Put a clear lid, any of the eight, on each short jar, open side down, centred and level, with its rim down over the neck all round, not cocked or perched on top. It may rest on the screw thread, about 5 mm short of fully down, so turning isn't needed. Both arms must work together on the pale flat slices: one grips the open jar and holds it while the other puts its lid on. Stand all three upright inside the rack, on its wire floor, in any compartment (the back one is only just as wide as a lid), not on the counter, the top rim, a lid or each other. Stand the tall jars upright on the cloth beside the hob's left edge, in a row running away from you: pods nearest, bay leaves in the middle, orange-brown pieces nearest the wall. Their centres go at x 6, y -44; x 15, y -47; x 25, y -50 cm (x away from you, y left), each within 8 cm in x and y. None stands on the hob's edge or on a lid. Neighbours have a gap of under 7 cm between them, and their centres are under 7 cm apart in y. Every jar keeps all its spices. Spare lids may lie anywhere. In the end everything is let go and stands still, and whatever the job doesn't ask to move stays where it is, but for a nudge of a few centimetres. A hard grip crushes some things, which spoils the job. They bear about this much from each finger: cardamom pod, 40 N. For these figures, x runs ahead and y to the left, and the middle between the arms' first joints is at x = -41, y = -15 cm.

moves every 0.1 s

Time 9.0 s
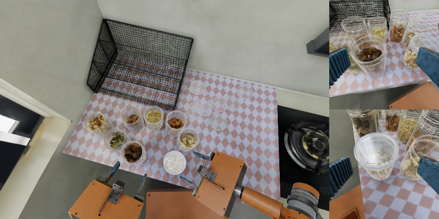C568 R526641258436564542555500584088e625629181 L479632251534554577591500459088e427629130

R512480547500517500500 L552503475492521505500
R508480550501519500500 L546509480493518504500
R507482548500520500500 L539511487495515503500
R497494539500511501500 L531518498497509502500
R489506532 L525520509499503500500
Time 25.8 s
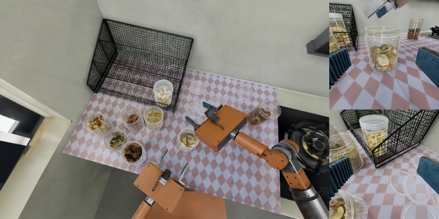C568 R534639307444549566576499565088e620622195 L516654265555513582583499445087e443633133

hold
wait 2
R506500498 L503503505
R511500495501501501500 L506506510
R525503490 L511510516
R536505485500502501500 L515513521
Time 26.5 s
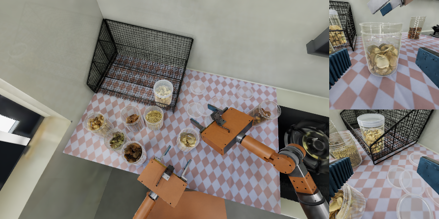C568 R541640305444548567577500564088e625625191 L519657270555513582583499444087e447633138

R547512482501503501500 L516514523
R551519478501503502500 L516513524501501499500
R550530479501503502500 L517513524
R546536481501503502500 L516514524
R537538485500503501500 L513510519
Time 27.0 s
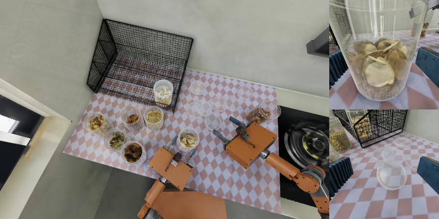C568 R565651296446544572580502560088e643630176 L528665281556512582582499443087e455634150

R529535490500502501500 L509506514
R511528502 L504503507500500500495
R500525512 L501501502500500500495
R494514513 L500500500500500500491
R492508511 L500500500500500500491
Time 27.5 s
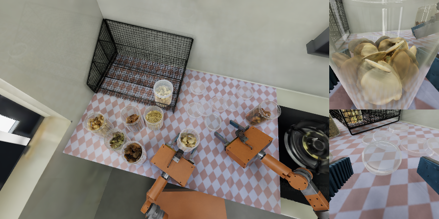C568 R569664298447544572581502558088e648630175 L529666284556511582582499443082e457634154

R495503506 L500500500500500500491
R498500502 L500500500500500500495
L500500500500500500495
L500500500500500500495
L500500500500500500505
hold
R496503505501500501500
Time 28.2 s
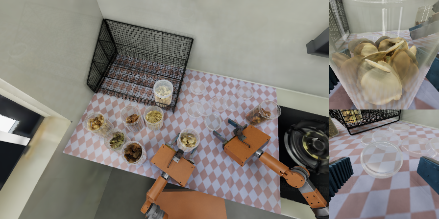C568 R568665300446543573581502558088e647629178 L529666284556511582582499443082e457634154

R491505510
R487508514501500502500
R484508517501499503500
R487509515501499502500
R489506514
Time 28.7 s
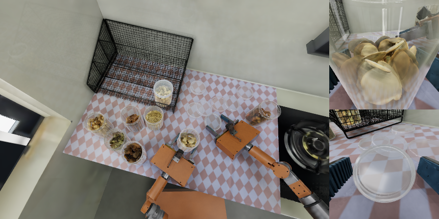C568 R562669307444540573581505559088e645627187 L529666284556511582582499443082e457634154

R493504507500500501495
R497500502500500501495
R500501500500499500491
R500501500500500500495
R501500500501500499495
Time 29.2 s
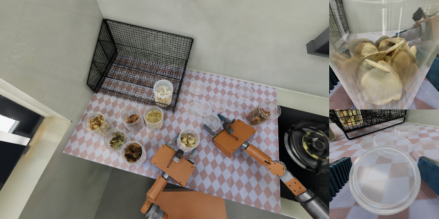C568 R559669308443539573580505559085e645625190 L529666284556511582582499443082e457634154

R500500500500500500495
R501500501500500500505
hold
hold
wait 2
R499493500
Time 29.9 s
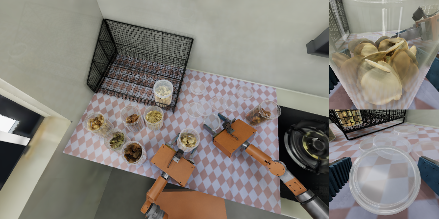C568 R559669308443538573580506559085e645625190 L529666284556511582582499443082e457634154

R500486500
R498475499499499500500
R496468497499499499500
R489457493498497497500
R483451488496494494500
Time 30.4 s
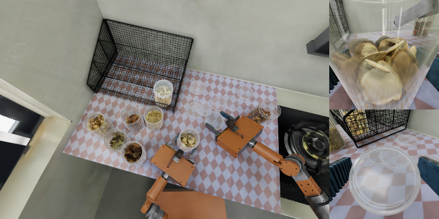C568 R557654305443545568578503563085e640627187 L529666284556511582582499443082e457634154

R474449483496493494500
R466452478496492493500
R457464472495491493500
R452474469495491493500
R454483469496492493500
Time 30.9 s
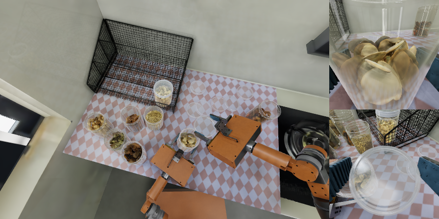C568 R538637291441559554568500574085e629623194 L529666284556511582582499443082e457634154

R458487472497493494500
R471500481498496497500
R481512489499498499500
R492517494
R498517498
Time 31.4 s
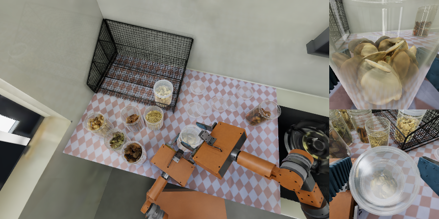C568 R527638284441563550564498577085e622622195 L529666284556511582582499443082e457634154

R500510500
R500503499
hold
hold
R500504500
R499509499
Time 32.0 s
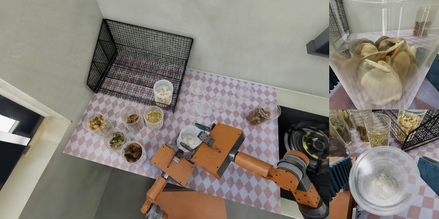C568 R527640284441563550563498577085e622623194 L529666284556511582582499443082e457634154

R499510498
R500510498
R500510499
R500510499
R500508500
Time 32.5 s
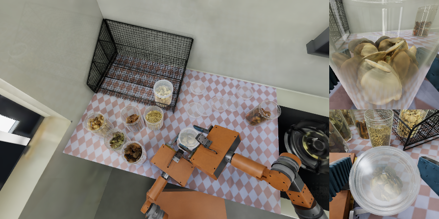C568 R526645283440562550563498577085e622624192 L529666284556511582582499443082e457634154

R500507500
R500505499500500501514
R500503499
R500502499
hold
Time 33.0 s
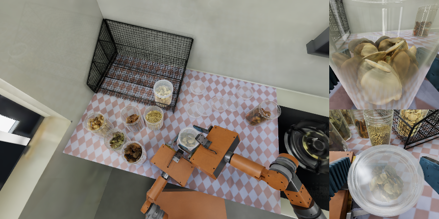C568 R526647283440562550563499577088e622624191 L529666284556511582583499444082e457634154

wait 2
R500500500500500500495
R500500500500500500495
R500500500500500500491
R500501500500500500491
R500500500500500500495
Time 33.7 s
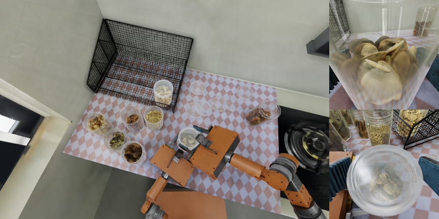C568 R526647283440562551563498577086e622624191 L529666284556511582583499444082e457634154

R500500500500500500495
R501501499500500500495
R503501498500500500505
R502502499
R501503499
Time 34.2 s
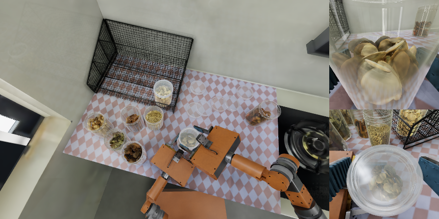C568 R526647283440561551563498577086e623625191 L529666284556511582582499443082e457634154

R500504499
R500504500
R500503500
hold
R501501500500500499514
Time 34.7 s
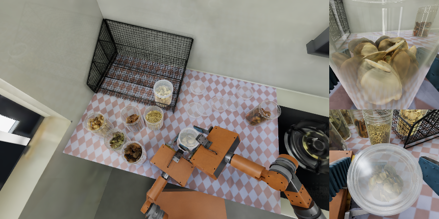C568 R526648283440562551563499577086e623625190 L529666284556511582583499444082e457634154

hold
hold
hold
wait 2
R504500496
R508500493
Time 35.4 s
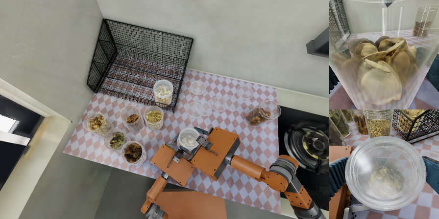C568 R527649282440563550563499577088e623625190 L529666284556511582583499444082e457634154

R512500490
R513498489
R515493488
R517487487
R524483494500504501500 L500500500500500500514
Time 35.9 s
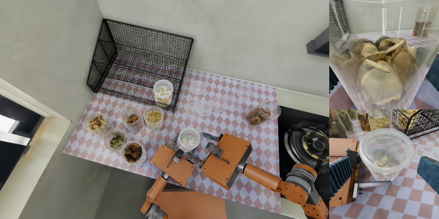C568 R536645276441563550564499577088e629628185 L529666284556511582583499444083e457634154

R531481500500509501500 L500500500500500500506
R542480510500519500500
R550479519500526500500
R551479521500528501500 L499496498498500502500
R551478521501528501500 L498492496496500503500
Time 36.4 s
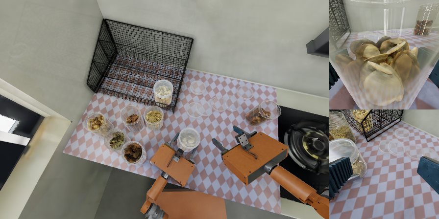C568 R561635284466563570589498545088e628629179 L529664284556514582583499444087e456634154

R545480518501524501500 L496484493493500505500
R540482516500521501500 L495480491489500507500
R527488511500515500500 L497480494485501510500
R515493506500509500500 L498484497481501513500
R506496503500504500500 L501484502482501514500
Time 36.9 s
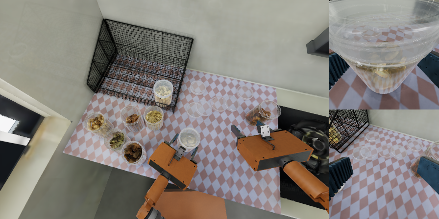C568 R577630290487563577598498517088e621629179 L527658281550547573583498444087e448633160

R501498501 L503488504483501513500
L504492507490500508500
L506494509496500504500
L506501508497500502500
L506504508498500501500
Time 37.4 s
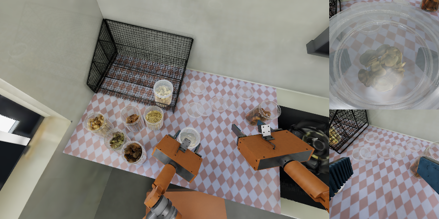C568 R577629290488563577599498517088e620628180 L528656284544563564583499444087e451631174

L503502505499500500495
L501500501499500500495
L500500500500500500491
L500500500500500500491
L500500500500500500491
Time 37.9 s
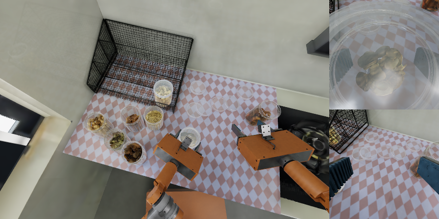C568 R577629290488563577599498517088e620629179 L529657285544564563583499444082e452630176

L500500500500500500495
R497506503500499502500 L500494500500500500495
R495511505501499503500 L500487500500500500495
R490524511502498504500 L497477503500500500505
R483534516503497506500 L495468505
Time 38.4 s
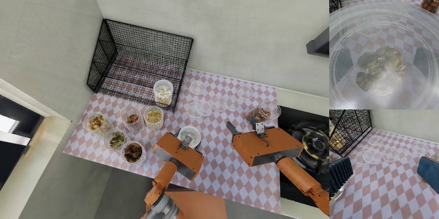C568 R573632294483559579598503519088e621629178 L529653285544564563583498444082e452630178

R480545521504497508500 L488459512501498500500
R478550523505497510500 L482454517501496500500
R479551523505496510500 L479449520501495500500
R479548524505496510500 L477446522501495500500
R483540526502498505500 L472450527501496499500
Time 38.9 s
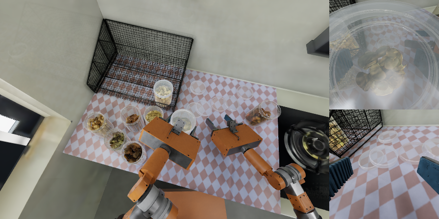C568 R561659307468547582595520526088e625629178 L518626294539564566587498450082e450624192

R486530528 L466455531501496499500
R490516522 L459469535500494500500
R493508515 L456479539501494500500
R497504507 L453490540501494501500
R499501502 L451496540500495501500
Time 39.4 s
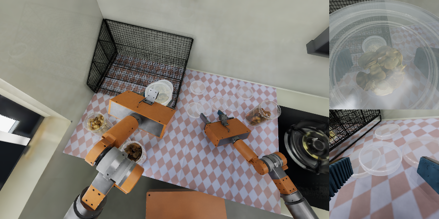C568 R558666316468547582595519526088e622626187 L498615311533564570591499458082e442615205

L451499540500495500500
L451498541500495500500e484485514
L452499540500495500500
L452499540500494500500
L452503540500494500500
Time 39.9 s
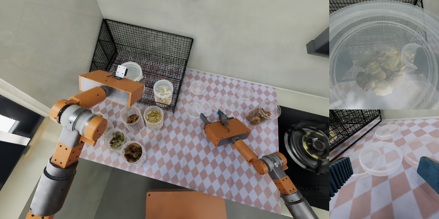C568 R558666316468547582595519526088e622626187 L471616334526564572594498467082e433606213

L452504540501495500500
L455509536500496501500
L459512533500496501500
L473519523
L484525513500498500500
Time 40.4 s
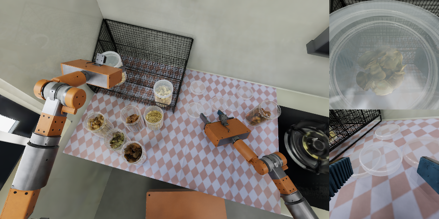C568 R558666316468547582595519526088e622626187 L450623350521564574596499474082e428598219

L493523505
L499518501
L500509500
L500503499
hold
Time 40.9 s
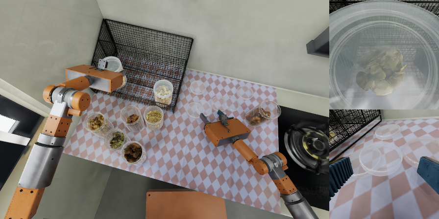C568 R558666316468547582595519526088e622626187 L450630350520564574597499474082e428599218

hold
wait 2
R495501507501500501500 L500505502
R491502513 L501510504
R490505518 L501519502
R490507521 L500526500
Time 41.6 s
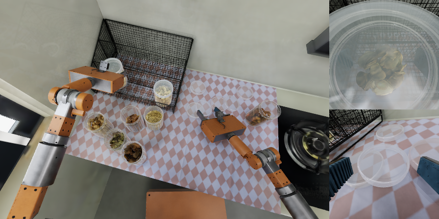C568 R554668321467546583594520526088e619623192 L449635351520564574597499474082e429600218

R492508519 L500529500
R493508515 L500532499
R497504508500500500495 L501526499
R499501502500500500495 L501520499
R500500500500500500491 L500514500
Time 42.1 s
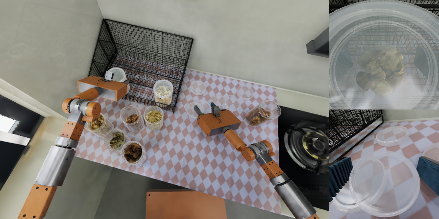C568 R552669327467545583594520527085e616619199 L449649351520564574597499474082e431602217

R500500500500500500491 L500511500
R500500500500500500491 L500506499500500500514
R500501500500500500495 L501502499500500500506
R500500500500500500495 L501500500
R500500500500500500495
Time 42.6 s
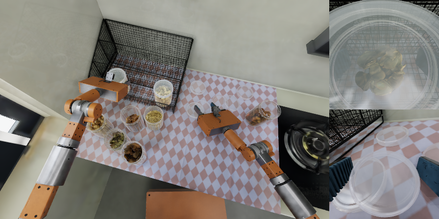C568 R552669327467545583594520527084e616619199 L450650351521564574597499474087e432602217

R500500500500500500505
hold
R500494500 L498498495
R500488500 L497497490
R496478499500499500500 L496494486
R492470498501498500500 L495491484
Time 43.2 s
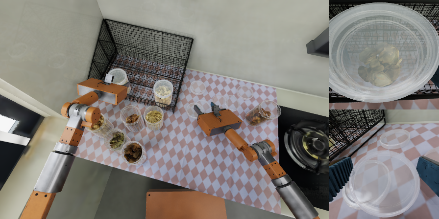C568 R550663326466546582594520528084e616619199 L450647347521564574596499474087e429606212

R482463495502494498500 L493481478
R473461492502490496500 L492472471
R467456491502488496500 L489473459501499500500
R465453491502487496500 L487478448501497500500
R462452491503487496500 L485486442501496500500
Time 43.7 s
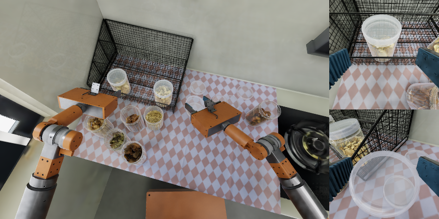C568 R536645321455547576589514544084e617618202 L445635329519563575597499476087e422613199

R461452490503487496500 L486487441502496499500
R455461487503486495500 L486489440502496499500
R449469486503485495500 L487488440502496500500
R445487484502486496500 L487488440501496500500
R443500484502487496500 L487488441501495499500
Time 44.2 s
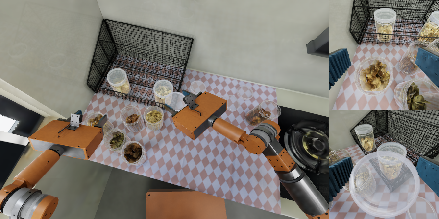C568 R509628313439548564574504567084e610608212 L438626295513560579599498484087e417624170

R447509484502487496500 L487487441502495500500
R451512485502488496500 L487487440502496500500
R468518491501493497500 L488489446501497499500
R480523494500497499500 L489491453501497500500
R491521497 L493494467
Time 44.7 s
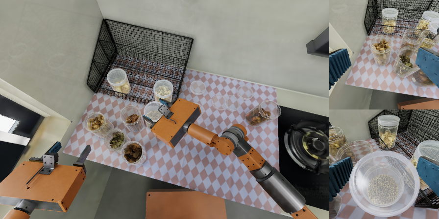C568 R492635308433549556564499577084e600603214 L432620270508557582600499491087e416626148

R497517498 L496497479500498500500
R500508500 L498499491
R500503500 L500500498
hold
hold
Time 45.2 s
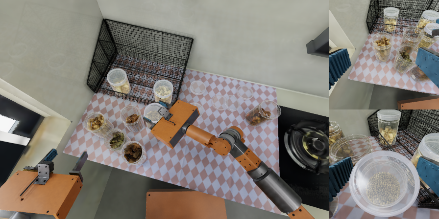C568 R491640308433549556564499577084e599603213 L431619264507557582600499493087e416626143

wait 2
R498501500
R496503500
R497505499
R499506499
R500508500
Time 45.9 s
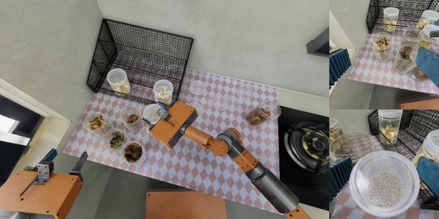C568 R490642307433549556564499577084e598603213 L431619264507557582600499493087e416626143

R500509500
R500510500
R500510500
R500506500500499500514
R500502500
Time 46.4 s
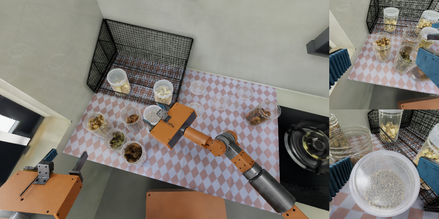C568 R490645308433549555563499578087e597602212 L431619264507557582600499493087e416626143

R500501500
hold
hold
hold
R504500496
R508500493
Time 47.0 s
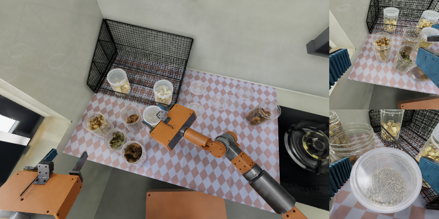C568 R490646306433549555563499578088e598604211 L431619264507557582600499493087e416626143

R511499490
R514499490
R516493488
R517488486
R513484477499499499500
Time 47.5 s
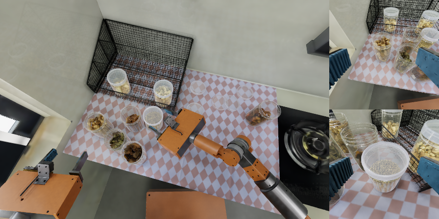C568 R497642299433550554562499578088e606611207 L431619264507557582600499493087e416626143

R508484468499497498500
R499484456498493496500
R493487447496490495500
R490485444497490495500
R490486444497490494500
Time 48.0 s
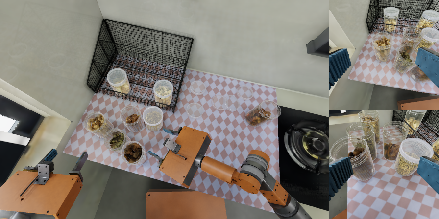C568 R497635273430559541550498587088e609616201 L431619264507557582600499493087e416626143

R489490452497490494500
R489493462497491495500
R485502478498495497500
R480510492
R483512499
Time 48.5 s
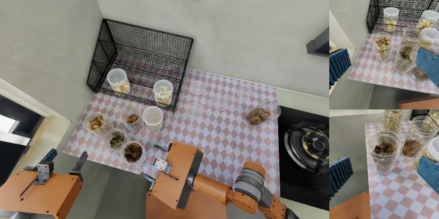C568 R489635260431564532541499591088e605616199 L431619264507557582600499493087e416626143

R488510502
R494505502
R498501500
hold
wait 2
R494505503
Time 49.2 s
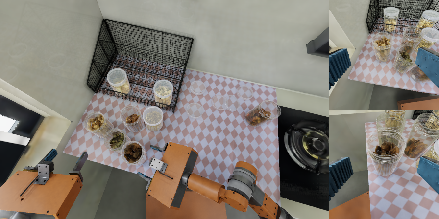C568 R487638260431565532541499591088e602615199 L431619264507557582600499493087e416626143

R489510506
R482516509
R478520511
R476521511500500501500
R475521511
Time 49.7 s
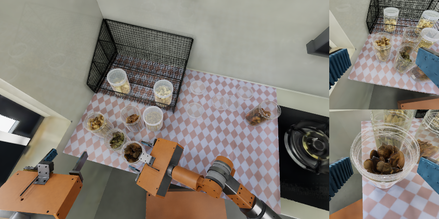C568 R476647266430564532541499591088e595611200 L431619264507557582600499493087e416626143

R480517509
R485512506
R492506503501500500495
R498501501501500500495
R500500500500500500491
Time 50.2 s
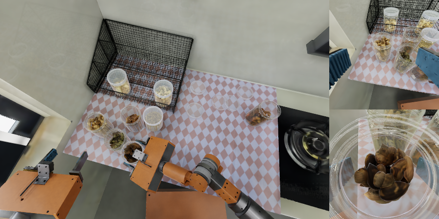C568 R471652268430564533541499591085e589607201 L431619264507557582600499493087e416626143

R500500500500500500491
R500500500500500500491
R500500500500500500495
R502494499500500500495
R504487497500500500495
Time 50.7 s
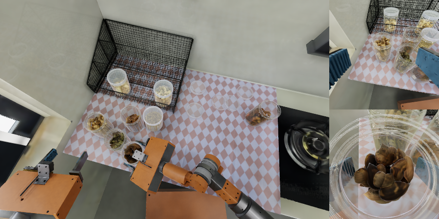C568 R471650267430564532541498591082e590608200 L431619264507557582600499493087e418627144

R513482496500501500505 L506502502
R522480496 L513504504499499500500
R537489496500505500500 L529507509499497499500
R549496496500509501500 L542509513499495499500
R558501494500510501500 L555512516498495499500
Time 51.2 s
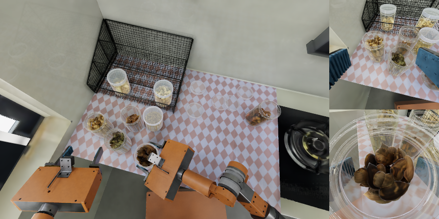C568 R489643265433563538548498588082e602617195 L443623268501559581600500499087e434631150

R562501494500511500500 L561513519498494499500
R564501494499511500500 L563513519498494498500
R563500494500510500500 L563513518498494498500
R564501494500510500500 L562513518498494499500
R564501493500511501500 L562514518497494499500
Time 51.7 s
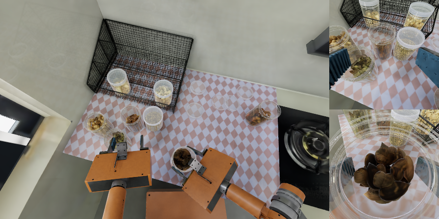C568 R522643262441563550564499577082e622628182 L474631278491562578599499512087e469632159

R564501494500511500500 L558514518497494499500
R564501493500510500500e538509474 L555513518498494499500
R563500493500510500500 L537516522499496500500
R564500494500510500500 L521520526
R564500493500510500500 L506517521e490500517
